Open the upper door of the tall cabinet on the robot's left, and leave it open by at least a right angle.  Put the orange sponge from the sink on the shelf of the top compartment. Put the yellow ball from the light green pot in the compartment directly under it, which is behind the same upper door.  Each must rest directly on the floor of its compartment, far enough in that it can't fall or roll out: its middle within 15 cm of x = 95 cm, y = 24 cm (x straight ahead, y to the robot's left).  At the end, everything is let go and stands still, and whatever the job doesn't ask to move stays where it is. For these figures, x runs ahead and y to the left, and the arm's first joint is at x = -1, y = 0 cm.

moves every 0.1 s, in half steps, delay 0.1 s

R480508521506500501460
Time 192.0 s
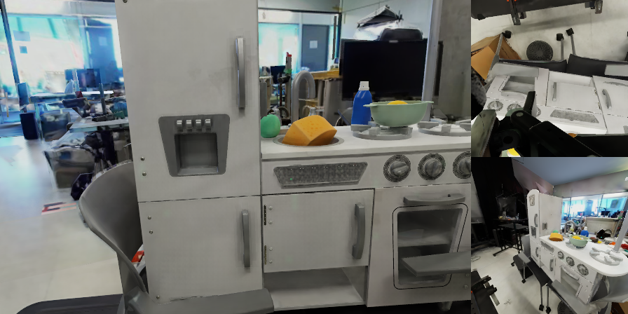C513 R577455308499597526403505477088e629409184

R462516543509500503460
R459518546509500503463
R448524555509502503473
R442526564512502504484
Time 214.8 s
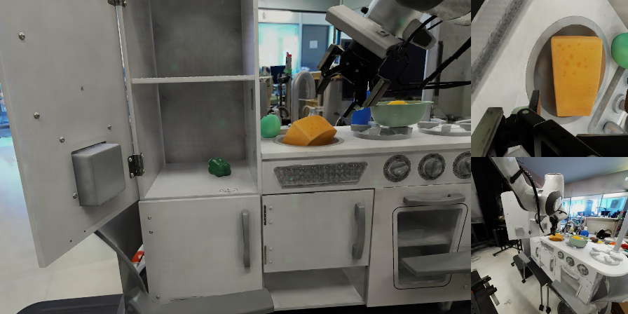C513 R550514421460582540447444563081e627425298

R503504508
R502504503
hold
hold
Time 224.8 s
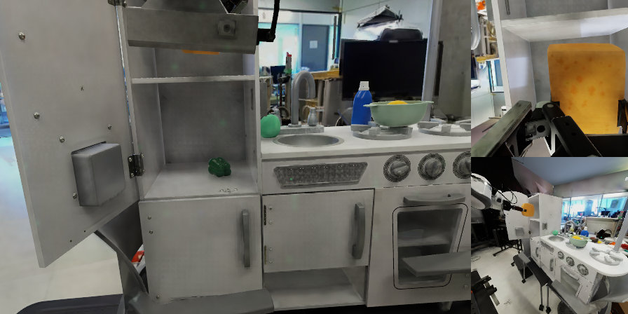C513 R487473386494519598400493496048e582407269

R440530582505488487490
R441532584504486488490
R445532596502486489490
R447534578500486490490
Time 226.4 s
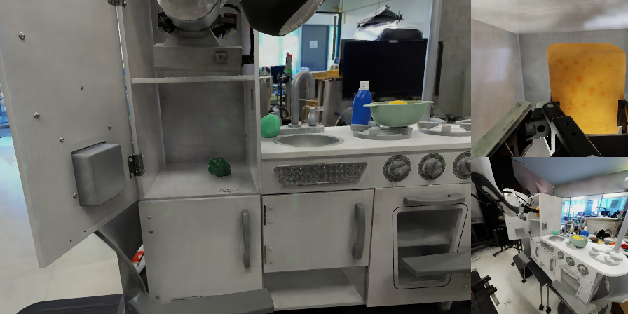C513 R483475421496516599400495496048e574429288

R459544518499484488490
R460542516500484490490
R461542514500486490490
R462540512500486490490
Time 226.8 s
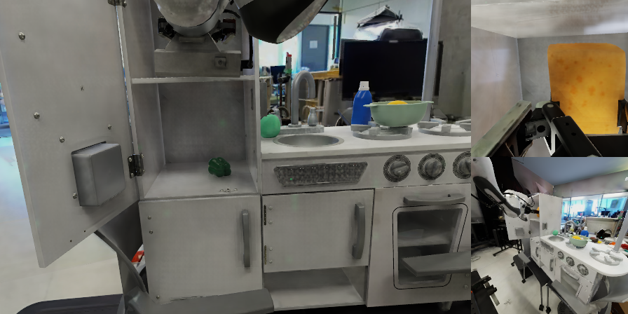C513 R483477423495516599400496496047e574431290

R462538512500486490490
R462536509500486490540
R461534507502484489540
R463532506502484489540
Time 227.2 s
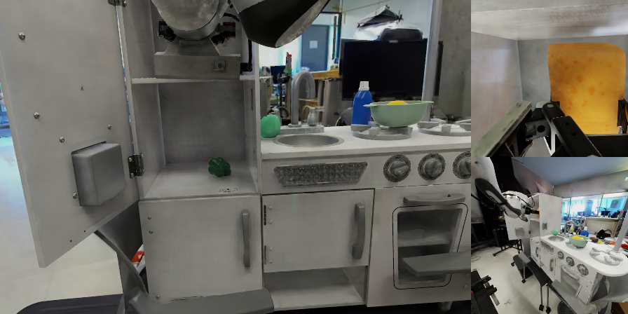C513 R483478423495516599400495496055e573432290

R462532504500484490532
R463532503500486490523
R463534503500486490514
R463534503500486490500
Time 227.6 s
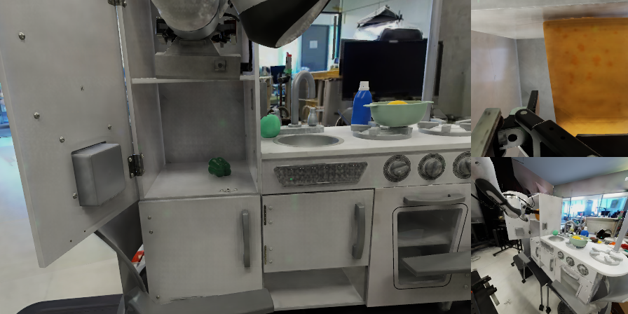C513 R483478423495515599400496496086e573432290

R463534503500486490500
R463534503500486490500
R463534503500486490500
R469530504499488491500
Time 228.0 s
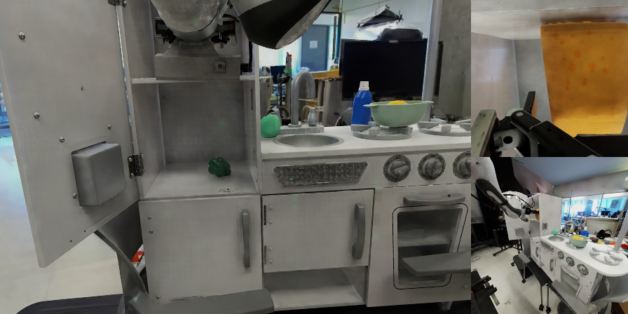C513 R481480423493516598400498493088e573433291

R478520503501492494500
R487508502
R491498501
R493496500
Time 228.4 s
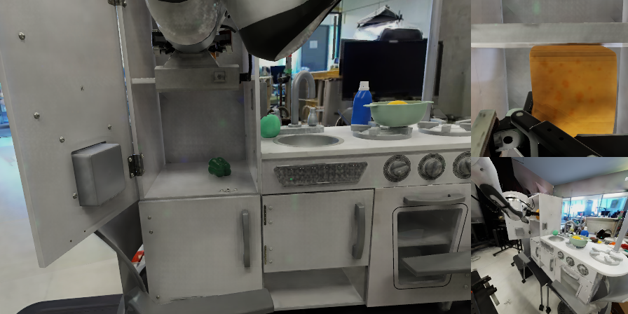C513 R479483424490516598400500490088e572436292

R494494499
R494496499
R495498496
R495498496
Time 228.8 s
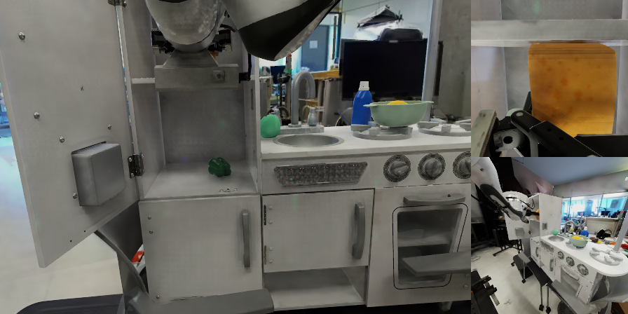C513 R479482424490516598400500490088e572436292

R496498498
R496498498
R496498498
R496498498
R496498498
R496498498
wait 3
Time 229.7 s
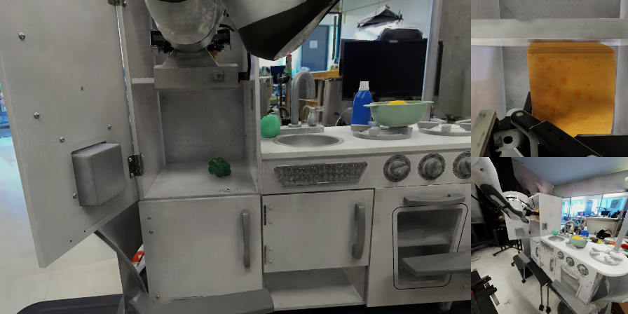C513 R478482424490515598401500489088e572436292

hold
R512496479
R525494459
R530490434
R536484412498502501500
R539478395494504502500
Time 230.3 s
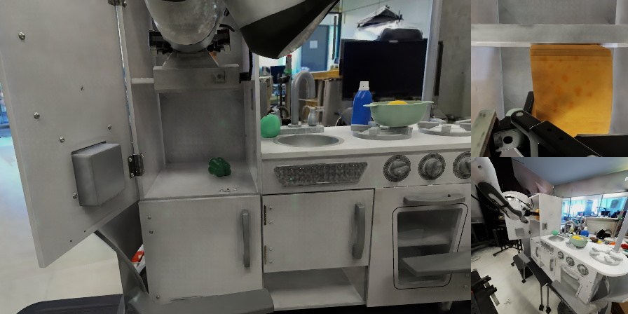C513 R478483419488516598401501487088e573432289

R544474385491506501500
R546476381489510502500
R560482379484512501473
R569486377480514502473
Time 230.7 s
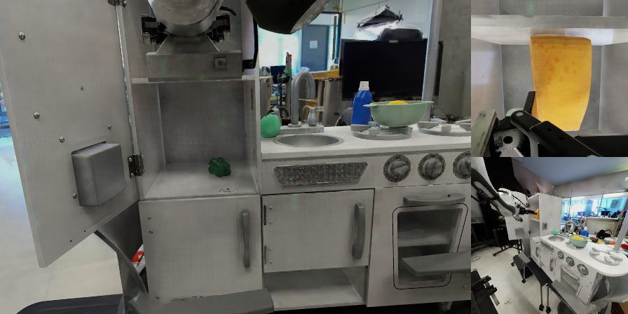C513 R478479408486519597401501486086e576422283

R576490377477514501477
R571492402483512500487
R590500423476512497500
R610510441471512496500
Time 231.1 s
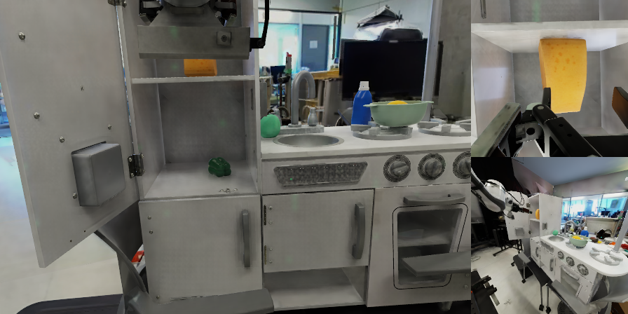C513 R482477395488528595401497489061e580413276

R624516451463512496500
R601512457472508498500
R602512461472506498500
R603518463469506497500
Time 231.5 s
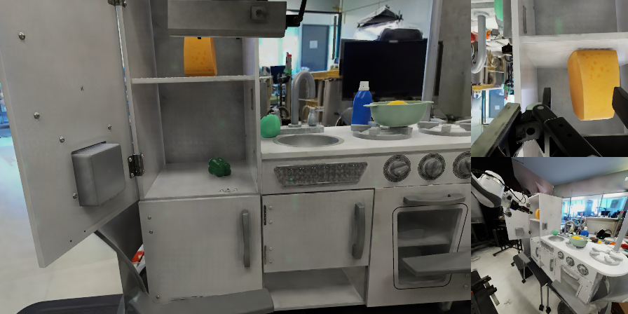C513 R496478392492541591400497493061e588406271

R613522466464508498500
R595516469470508499500
R597516472470506499500
R600520472469506497500
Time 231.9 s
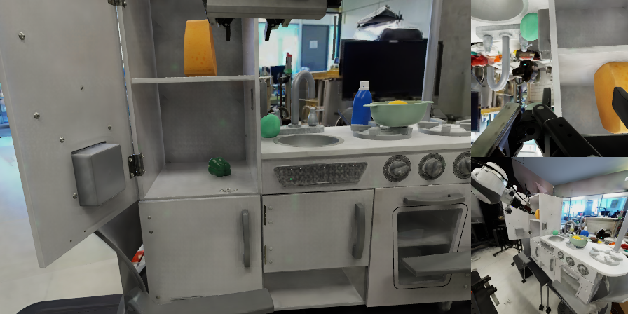C513 R508480392494553584400496496061e594402268

R609526476466508497500
R592522475472506498500
R593522480472506498509
R595526483470506499509
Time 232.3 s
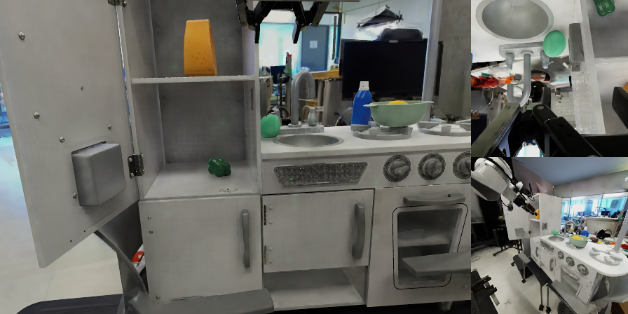C513 R521482394496564577400496498063e599400267

R603528487467506498506
R585524485474506498500
R583526489474504498500
R582532492473504499500
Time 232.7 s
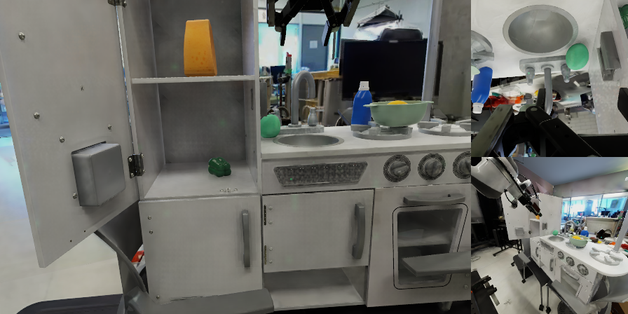C513 R533484397498573569400496501070e602400267

R590534496470506499500
R573530493474504498500
R569534498474504498500
R568538504473504499500
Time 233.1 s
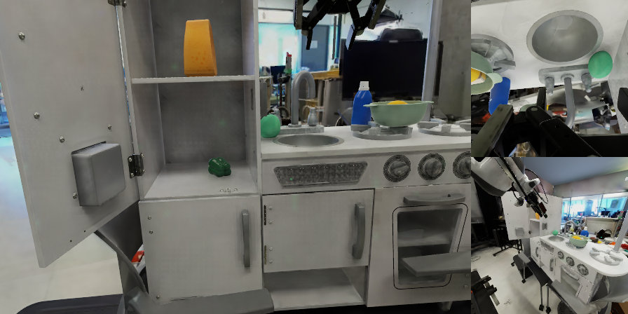C513 R545486401499579561400496503070e605400268

R572544513470506499500
R558540511474504498500
R557542516473504497500
R557544519470504499500
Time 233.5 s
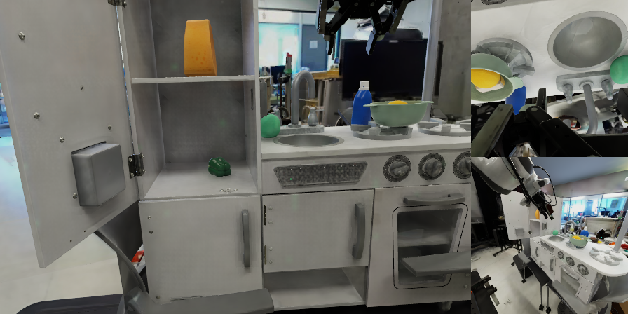C513 R556489406499583555400497504070e608401272

R563544525467506498500
R549538518473504499500
R548538520471504500500
R550542519470504502500
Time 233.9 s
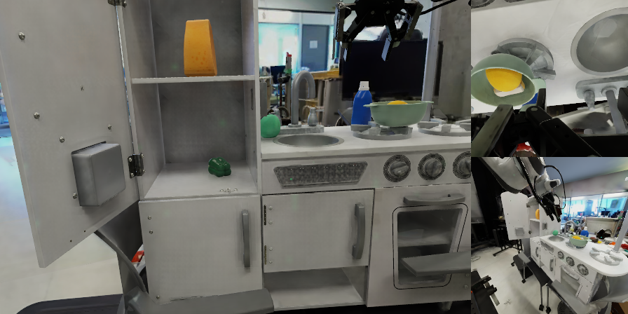C513 R565492411501587548400498506070e610404276

R557542524468504503500
R543536517472504502500
R542538519471504503500
R544540521469502504500
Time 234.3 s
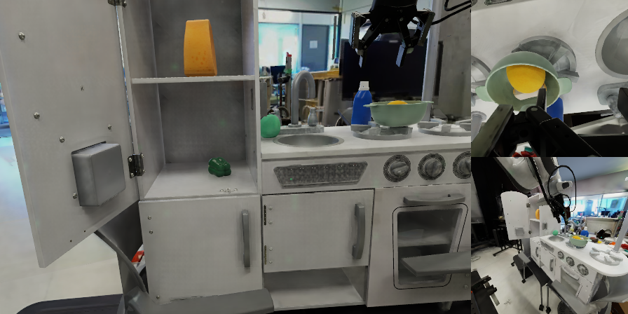C513 R576495418503592540400500509070e613409283

R549540525467502505500
R540534519472502505500
R533534516473502507500
R524530510475502505500
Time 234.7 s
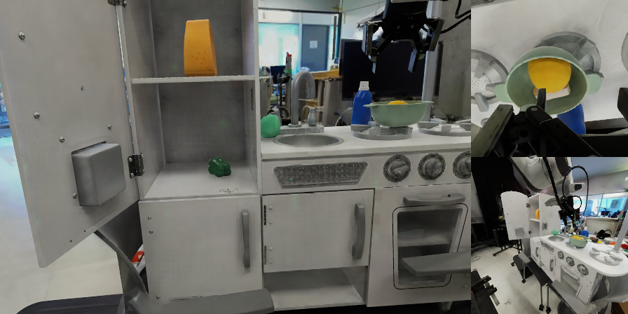C513 R585498424504594533400501510070e614414289

R518528505475502505500
R514524503477502506500
R509522499480502506500
R505520494480502506500
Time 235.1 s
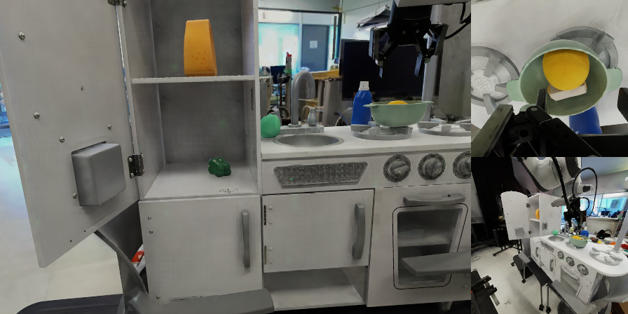C513 R591500428504596527401502511070e615420295

R502520489480500506500
R501518487482500505500
R500518486482500505500
R500518486482502505500
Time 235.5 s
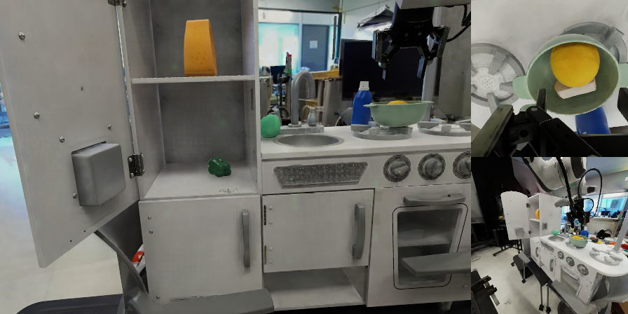C513 R593501430505597524401502511070e616423298

R496516483483502507500
R491514480485500506500
R487514477486500507500
R485512474487500506500
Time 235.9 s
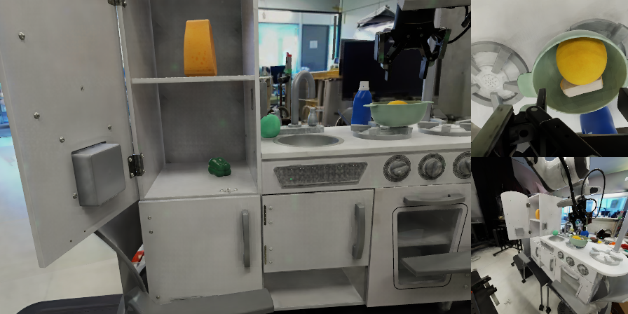C513 R595502432505597523401502511070e616426299

R484512473487500506500
R485512471486500505500
R485512471486500505500
R485512471486500505500
R484512470486500505500
R484512470486500505500
R486510476489500505500
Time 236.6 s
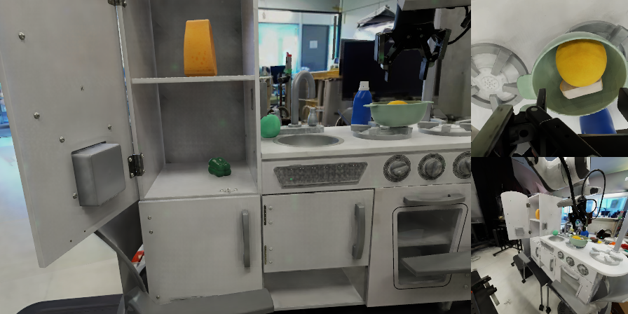C513 R594502431504598521401502511070e616426300

R487508477491500504500
R488508479491500504500
R488508479491500504500
R488508479491500504500
R488508479491500504500
R491508480491500504500
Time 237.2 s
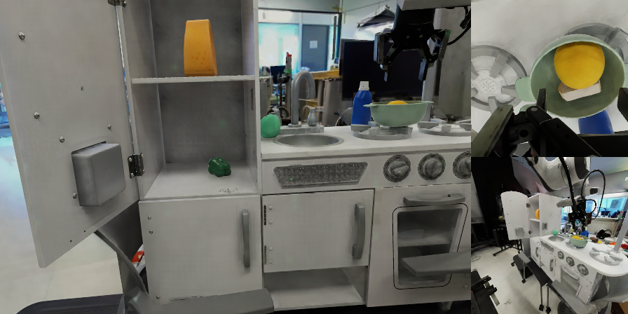C513 R594503430503598520401501511070e616426300

R491506484492500503500
R493502490
R494502492
R495502493
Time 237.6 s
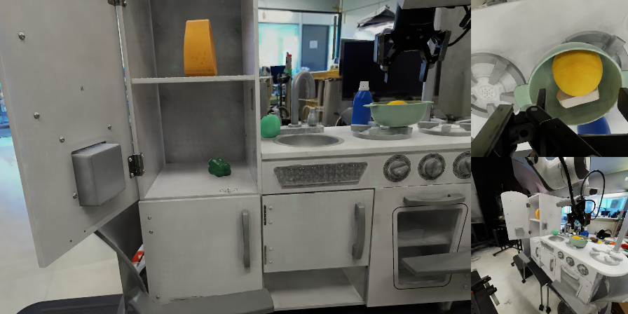C513 R593503429503598518401500511070e616426300

R495502493
R495502493
R495502493
R495502493
R497502495
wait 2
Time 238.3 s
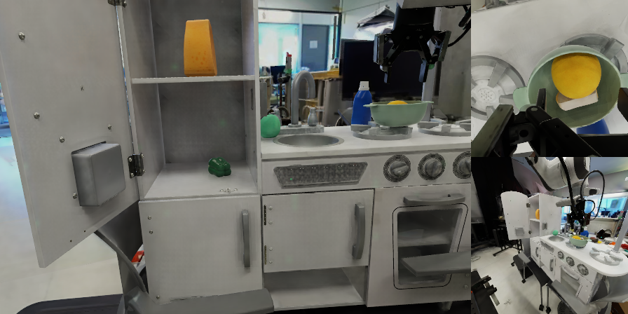C513 R593503428502598517401500511070e616426300

hold
hold
R499524506
R498550511
R499566516
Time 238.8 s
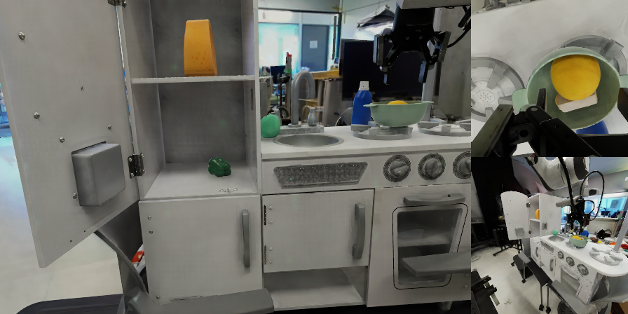C513 R593505428502599516401500511070e616427300

R500572522
R501560523
R503546525506500498500
R505536525508500497500
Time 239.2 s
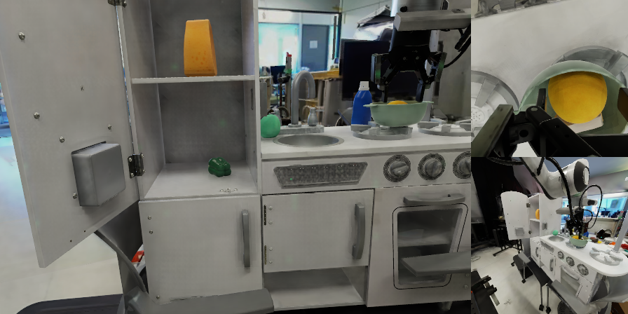C513 R592516428500599514401499511070e616431303

R507530524508500497500
R508526522508500497500
R506524520507500495500
R506518520508500494500
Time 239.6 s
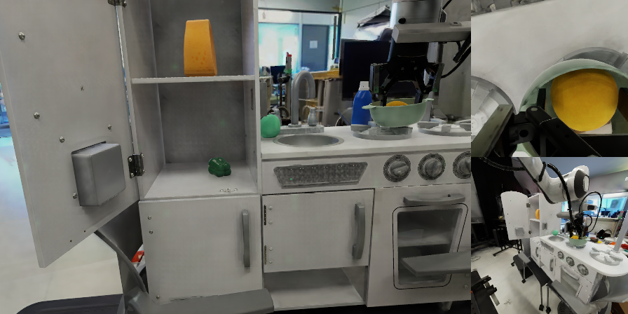C513 R592520429500599513401498511070e616433304

R505512518508498494500
R507506517508498494487
R509502516508500494487
R509500516508500494490
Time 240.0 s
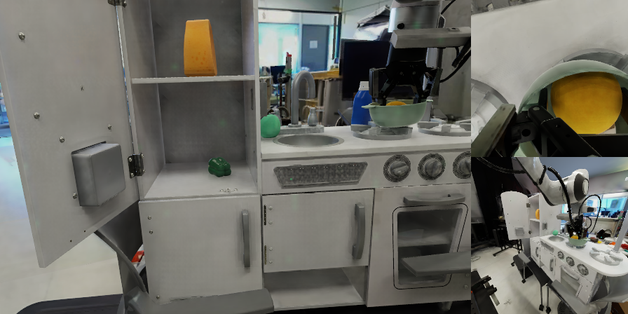C513 R592521430500599514401498511057e615434305

R509500516508500494500
R509502516508500494500
R509502516508500494500
R509502516507500495500
R509502516507500495500
R509502516507500495500
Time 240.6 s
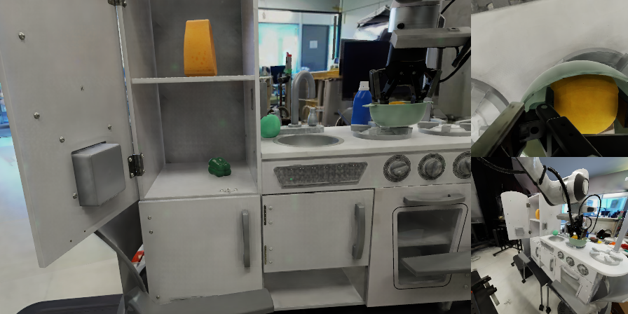C513 R592521430500599514401498511056e615434305

R509502513507500495500
R508498512507500495460
R507492510507500495460
R505466504507500495460
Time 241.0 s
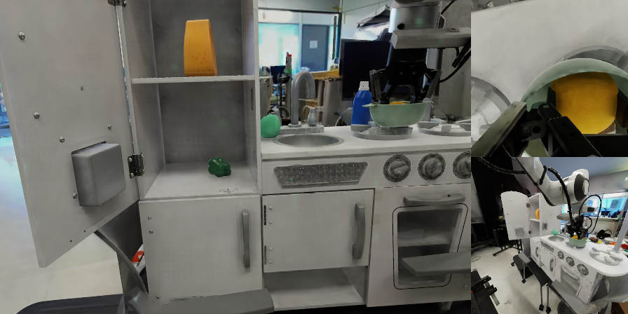C513 R592521430500599514401499511051e615434305

R506440498507500495460
R502412489507500495460
R497392478504500495460
R481382458
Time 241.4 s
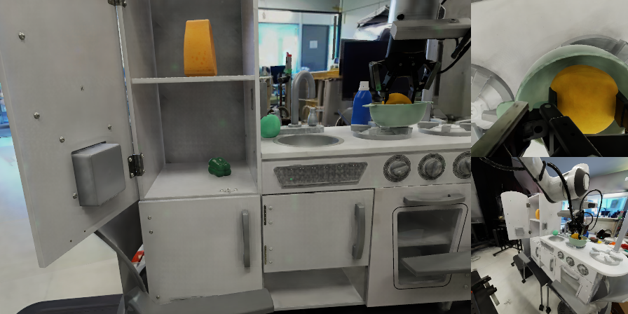C513 R592513432501598518401499511051e615431303

R463380443
R468416447
R481452455
R498486465
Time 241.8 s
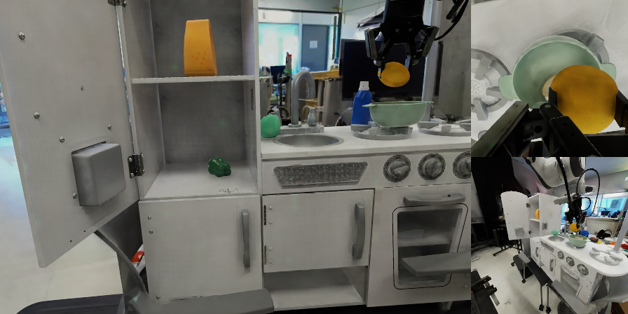C513 R586497429501598519400500509051e613426300

R507502471496504501490
R509506474496506501490
R509502477497506499490
R508498480
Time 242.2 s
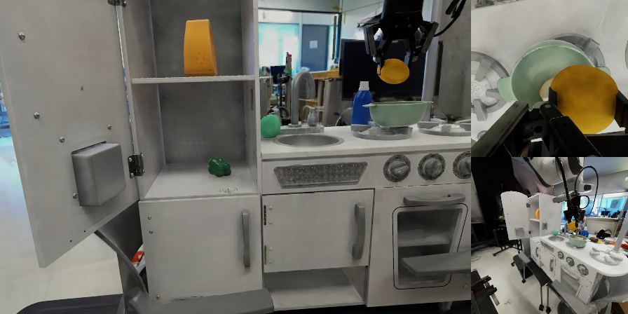C513 R586498428501598518400500509051e613424299

R507498478
R508498480
R508498480
R508498480
R508498480
R508498480
R506496481
R506496484
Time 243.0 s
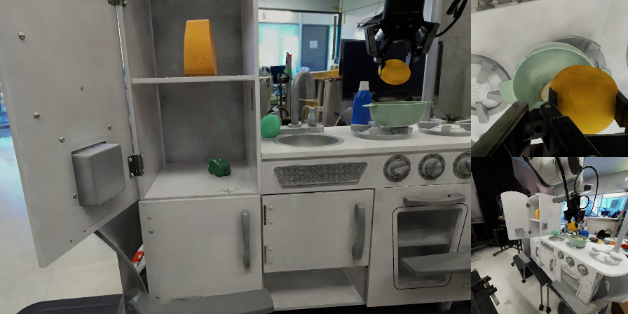C513 R587498426502598517401500510051e613424298

R504496488
R502500492
R499502496
hold
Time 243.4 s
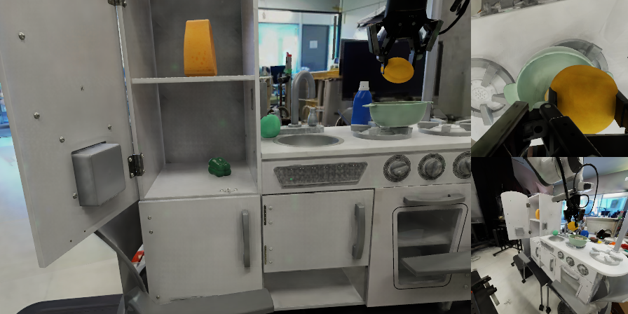C513 R587497425502599517401501511051e613422297

hold
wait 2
R476506483506496501490
R453510464511494502490
R450510462511494502490
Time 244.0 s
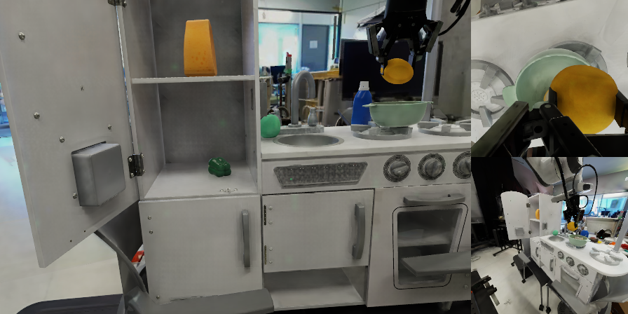C513 R585498424502598519401500510051e613421295

R439510447514492503490
R434510443517490500490
R427512436520490501490
R445508448514492500490
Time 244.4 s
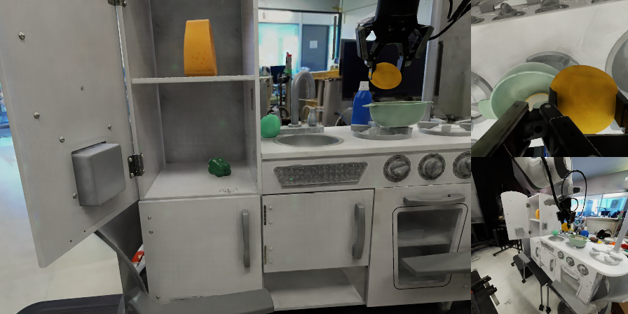C513 R575501418499597525400497506051e612414290

R445508445516490499490
R442508448518490498490
R433510444522488497490
R448506456517490496490
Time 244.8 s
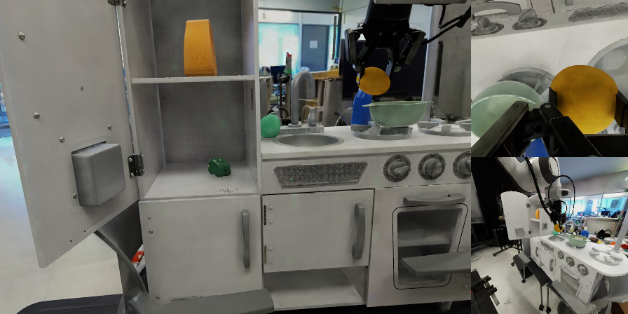C513 R566503410496595531400495503051e610409283

R444506454519490496490
R442504455519490496490
R432506450522488497490
R446504460518490498490
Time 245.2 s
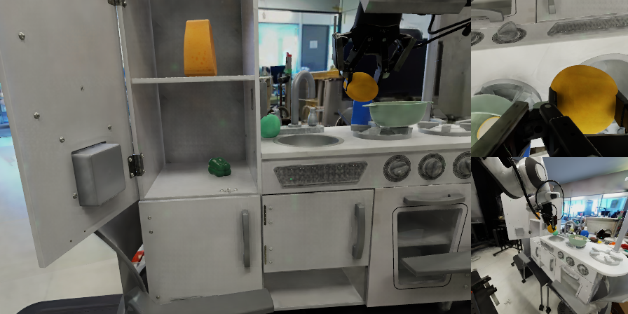C513 R558505403495592538400495499051e608405278

R441502460519488496490
R440502462520488498490
R429504457523486499490
R442502465518490498490
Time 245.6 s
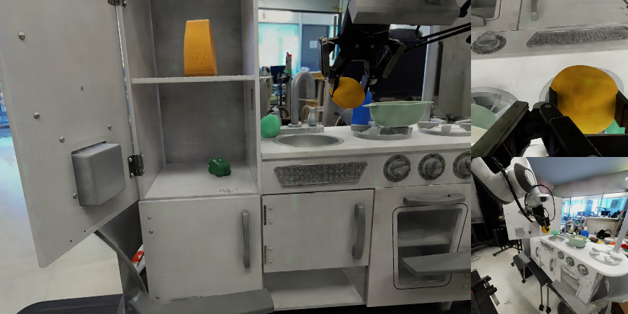C513 R549507396493589544400495494051e606403275

R436506467518488498490
R429506471520488498490
R416512470522486500490
R431510477517488500490
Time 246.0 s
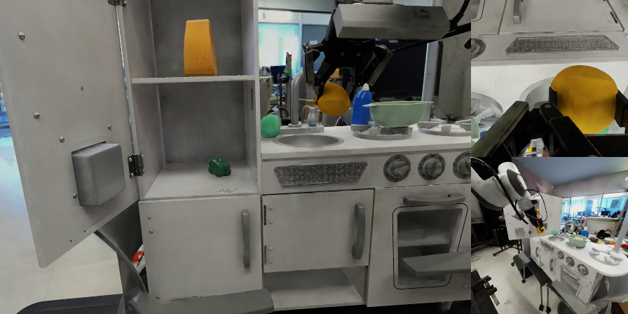C513 R541509391492586550400496491051e603402273

R426514481517488500490
R419518488520488501490
R406526490520486501490
R419524495516488501490
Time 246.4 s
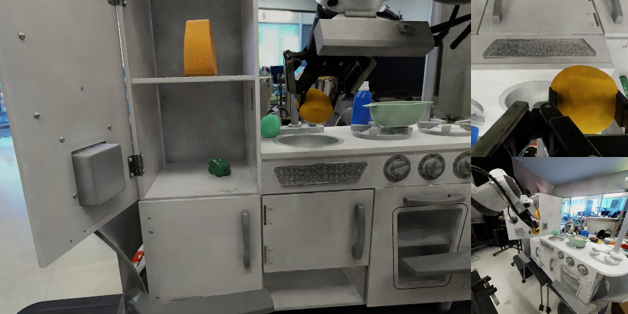C513 R531512385490582557401496487051e598403272

R413532504514486500490
R405534517516486501490
R394540522518484502490
R407534523516486501490
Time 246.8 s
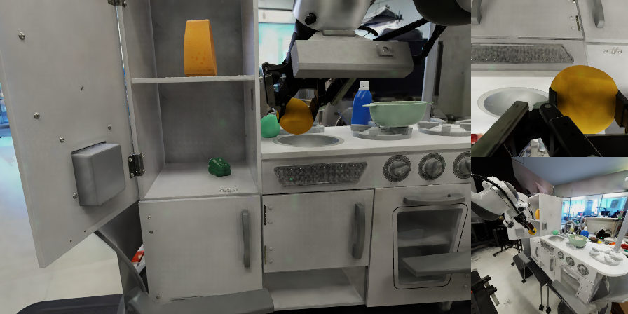C513 R523515383488579560401497484051e593405272

R403540525516486501490
R397540530516486501490
R388546531517484500490
R406538529514486500490
